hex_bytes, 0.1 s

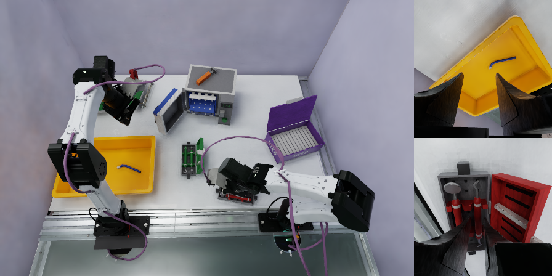R 120 921 292, -32 93 19, 19 -13 97, 18. L -303 750 509, 18 95 24, 78 1 -62, 50. Camera 956, 1 87 49, 100 -1 0

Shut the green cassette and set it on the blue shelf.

7F88047F07F97ED800CC4800800800800800800649
